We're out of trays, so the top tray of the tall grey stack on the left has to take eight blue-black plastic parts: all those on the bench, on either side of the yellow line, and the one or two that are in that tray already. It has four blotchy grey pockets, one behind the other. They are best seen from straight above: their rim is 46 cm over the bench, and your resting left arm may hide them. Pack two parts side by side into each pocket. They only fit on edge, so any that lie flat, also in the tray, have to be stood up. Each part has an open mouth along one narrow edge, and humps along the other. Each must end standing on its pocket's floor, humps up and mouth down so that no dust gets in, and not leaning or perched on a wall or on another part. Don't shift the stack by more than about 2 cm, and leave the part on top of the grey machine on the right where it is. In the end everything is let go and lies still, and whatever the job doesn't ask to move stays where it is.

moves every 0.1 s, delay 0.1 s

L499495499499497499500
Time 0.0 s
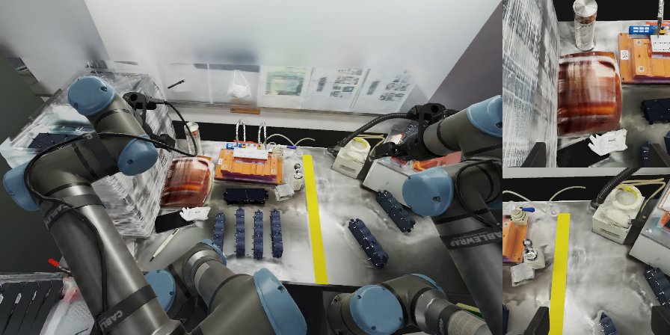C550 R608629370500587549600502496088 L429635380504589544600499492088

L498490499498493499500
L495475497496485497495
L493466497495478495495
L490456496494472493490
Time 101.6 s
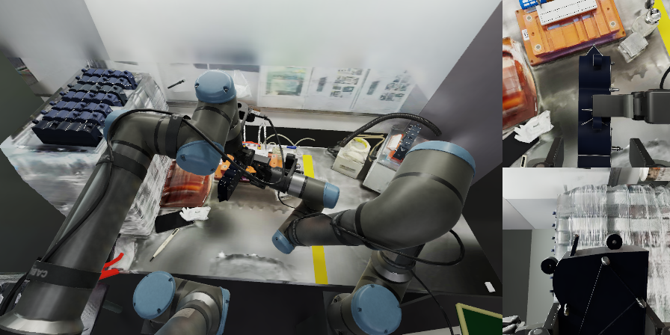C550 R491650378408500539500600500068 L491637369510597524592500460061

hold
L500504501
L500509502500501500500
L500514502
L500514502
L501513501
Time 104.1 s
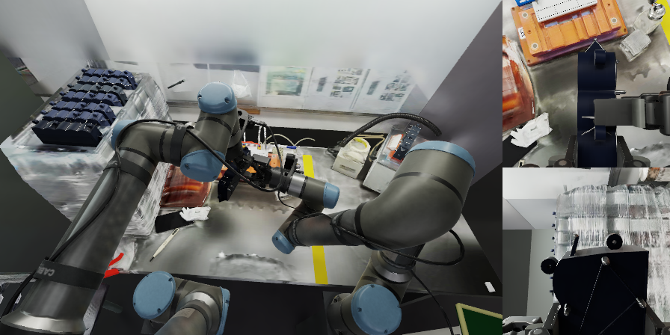C550 R491650378408500539500600500068 L491644370510597524591500460035

R500500500500500500520
R500500500500500500520
R500500500500500500514
hold
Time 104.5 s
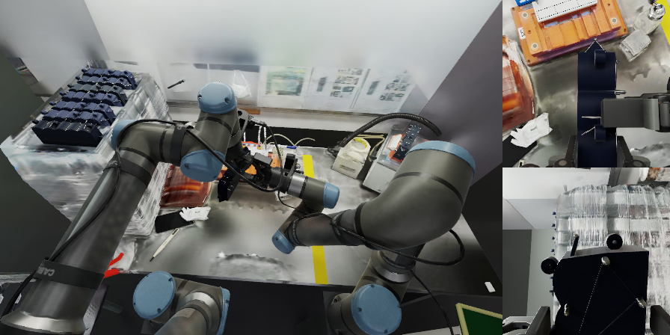C550 R491650378408500539500600500088 L491644370510597524591500460035

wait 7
R505500498
R510500497
R520499492
R527498489
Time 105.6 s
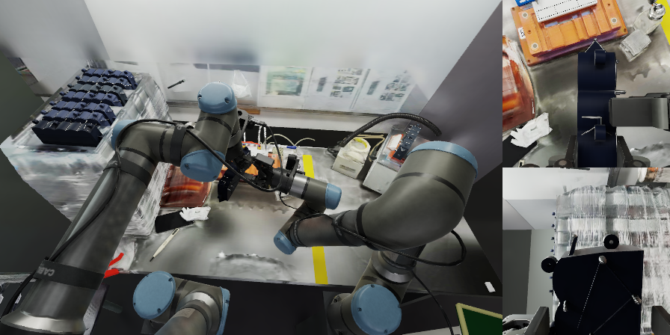C550 R496650376408500539500600500088 L491644370510597524591500460035

R532498486
R532499487
R525499490
R519499493
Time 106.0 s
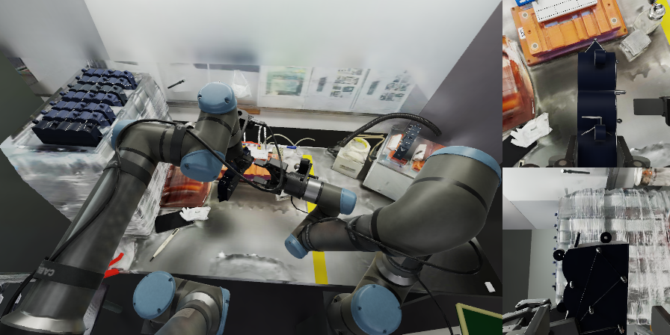C550 R506650372408500539500600500088 L491644370510597524591500460035

R509498496
R504499498
hold
hold
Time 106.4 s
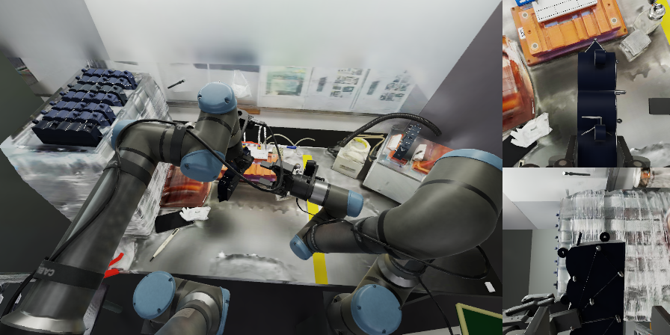C550 R508650371408500539501600500088 L491644370510597524592500460035

hold
R507500498499500497500 L496496499500496500490
R514500497498499494500 L492492498500493500490
R533500494495498486500 L482481495500483500490
R547501493494497480500 L475474494500476500490
R558500492493497476500 L469468493500469500490
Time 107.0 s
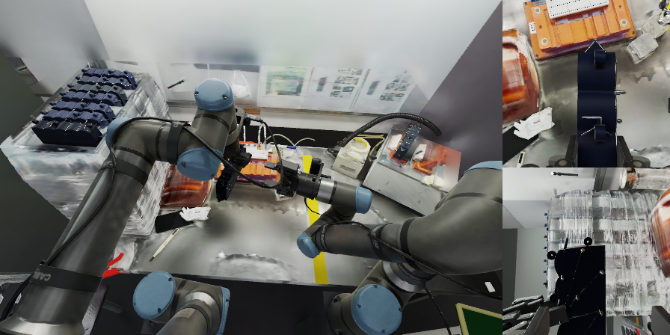C550 R517651369409516537515599494088 L486639369506597525597500476035

R544499493495497482500 L480479495500480500490
R542498494495498482500 L480479495500479500490
R532499494496498486500 L489488496500488500490
R543499494495498482500 L480479495500478500490
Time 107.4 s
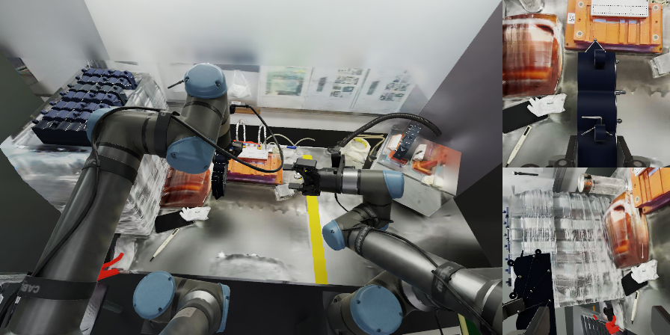C550 R533651366414541532539591488088 L478631367499597526600500504035

R533500494496497486500 L489489496500487500490
R545499493495497481500 L480480495500478500490
R533500494496498486500 L489490497500488500490
R551502493495497480500 L481480495500479500490
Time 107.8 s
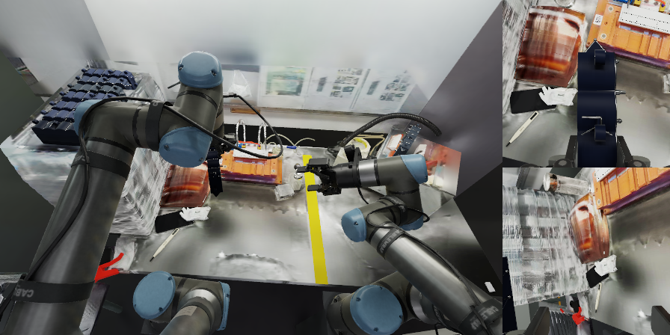C550 R548652363425561525559579482088 L472625366493596525597500526035

R560507492495496476500 L479479495500476500490
R578511490496495471500 L471470493500466500490
R577516491497496472500 L471471493500466500490
R576522493499496474500 L471471492499466500490
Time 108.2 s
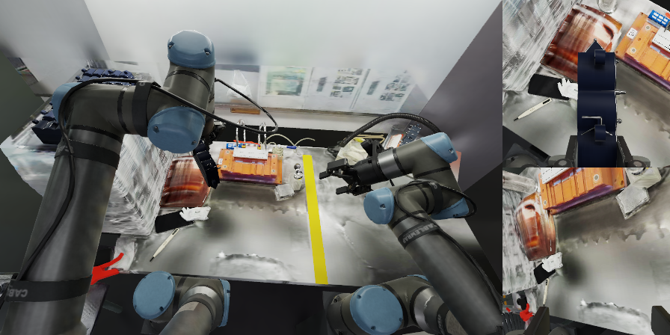C550 R574657359448584517582554482088 L463615364484596521580500560035

R574524494501496475500 L471470492499467500490
R573529494503496477500 L469470492499467500490
R572530495503496478500 L468470493500467500490
R572532495503495478500 L459470493500466500490
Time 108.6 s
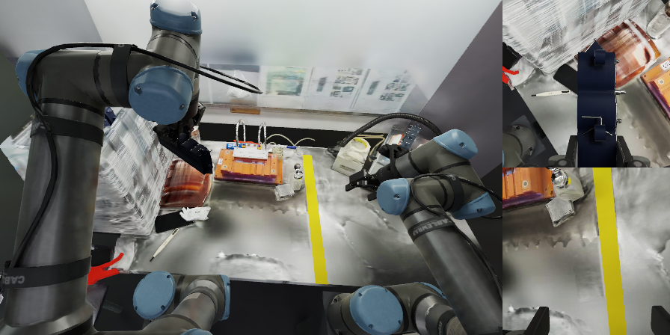C550 R597666357471594517594531486088 L453606362478597513553500585035

R572533495503495478500 L453470494500466500490
R565530495504495480500 L440474496500470500490
R559527496503496483500 L434478498500474500490
R541518497502497488500 L427487501500482500490
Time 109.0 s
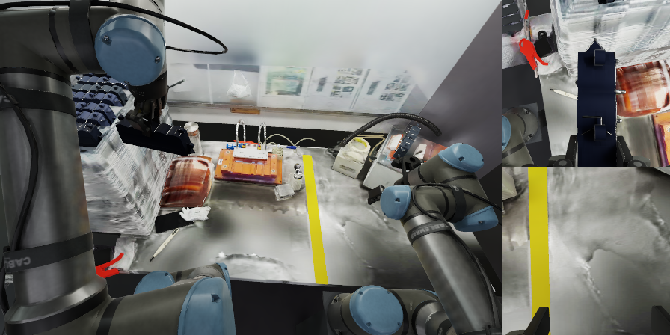C550 R621676354495598519600507493088 L433596361474597505517500598035

R528513498501499492500 L427493503500487500490
R511505499501500496500 L426502507500494500490
R505502499 L426505509
L427508510
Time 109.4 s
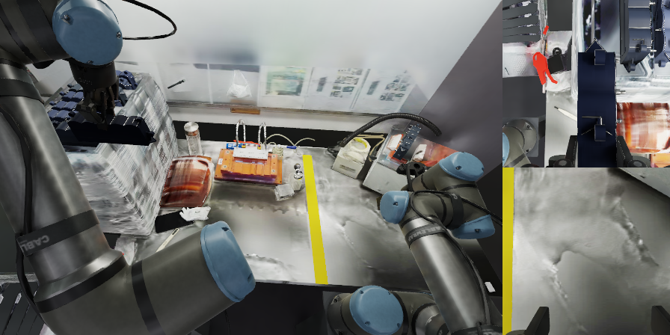C550 R628680354502598520600500494088 L407595364474597502506500600035

L427508509
L427508509
L426508509
L434507509
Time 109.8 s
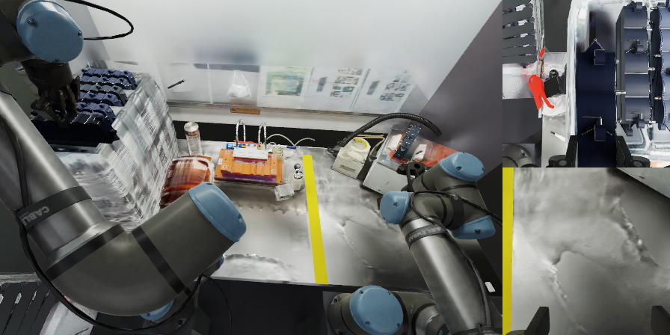C550 R628680354502598520600500494088 L378599368474597501506500600035

L441507508
L460504505
L472503503
L489500502
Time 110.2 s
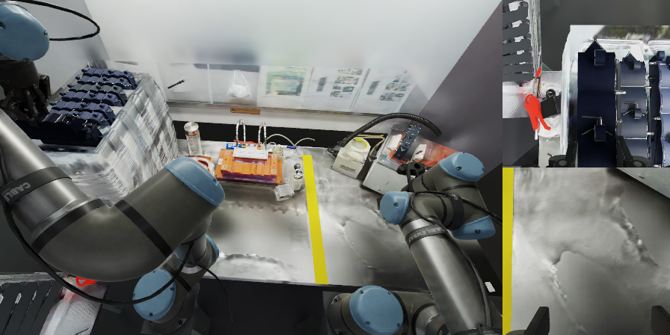C550 R628680354502598520600500494088 L364600370474597501506500600035

L494500501
hold
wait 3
L500506501
L501512501
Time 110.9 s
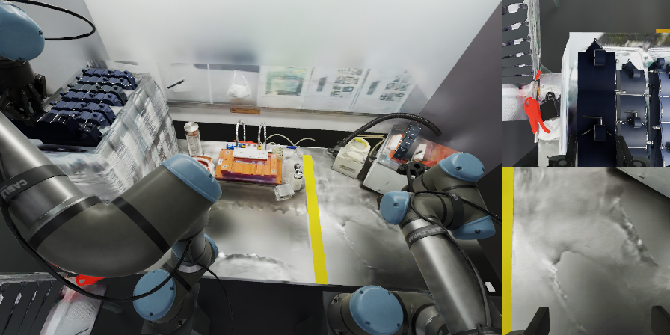C550 R628680354502598520600500494088 L363600371474597502506500600035

L501519500
L501519500
L501520500
L501520499
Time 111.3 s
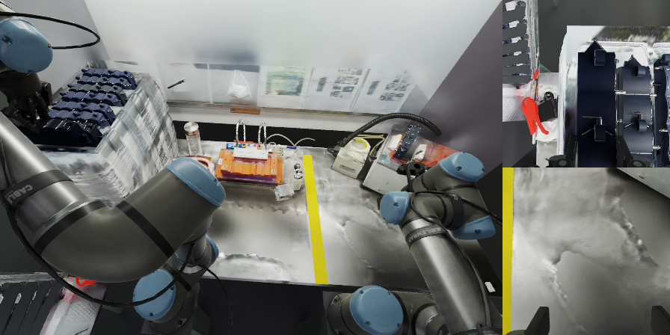C550 R628680354502598520600500494088 L363607371474597502506500600034

L501519499
L501517499
L500515499
L500513499
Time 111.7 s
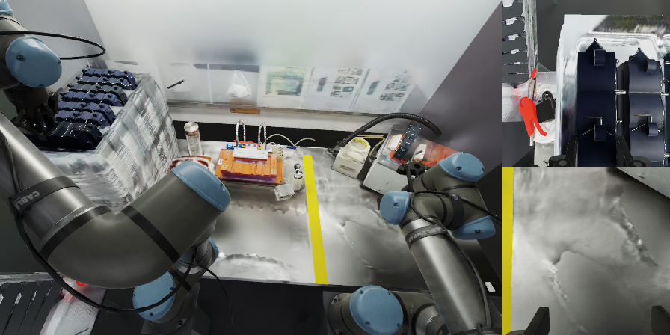C550 R628680354502598520600500494088 L363614371474597502506500600034

L500511500
L501510500
L501507500
L501503500
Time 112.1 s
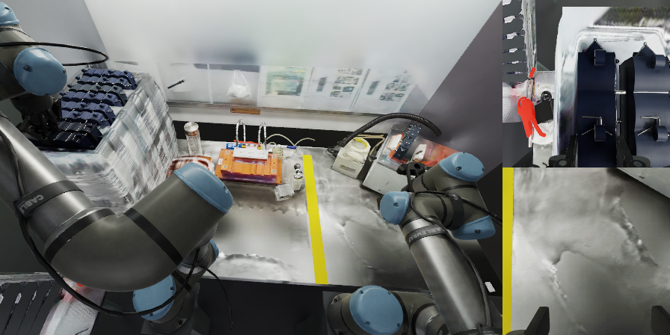C550 R628680354502598520600500494088 L363617371474597502506500600034

hold
hold
L501500500500500500514
L501500500500500500506
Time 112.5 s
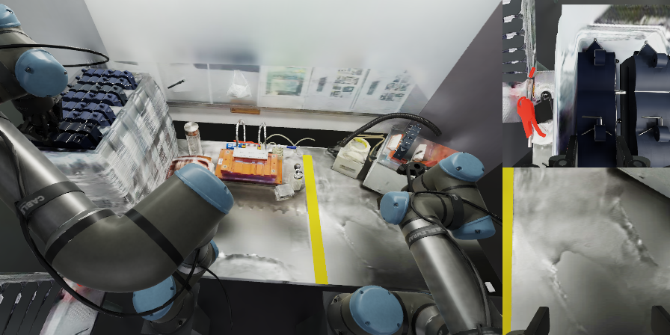C550 R628680354502598520600500494088 L363617371474597502506500600034

L500500500500500500506
hold
hold
hold
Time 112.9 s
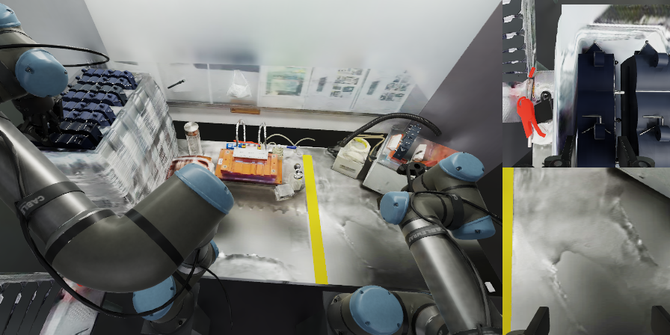C550 R628680354502598520600500494088 L363617371474597502506500600040

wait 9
L500493500
L500486500
L504468500
L507457501
L521445511499500500506
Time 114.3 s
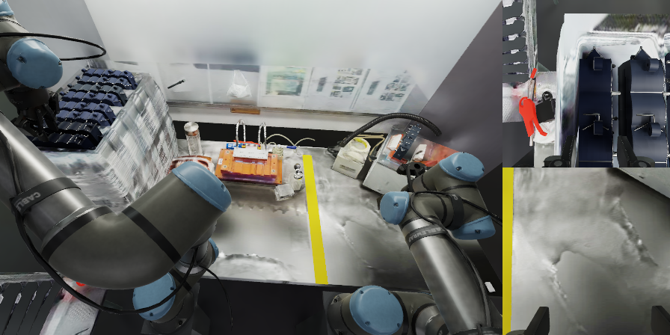C550 R628680354502598520600500494088 L364608371474597502506500600040

L531444520499500500506
L542441529500500500514
L543442530500500500508
L541447529500500500513
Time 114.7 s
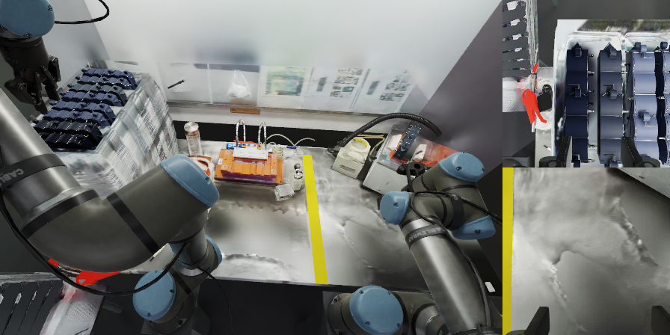C550 R628680354502598520600500494088 L377587379474597502506500600054

L537453526499500500506
L526467518500500500507
L518478512
L507491504
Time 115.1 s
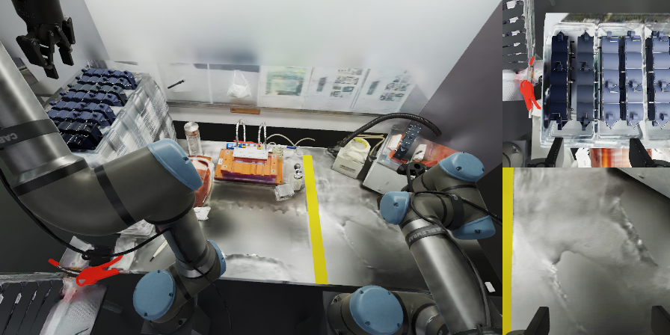C550 R628680354502598520600500494088 L387573386474596502506500600061

L504496502
hold
hold
hold
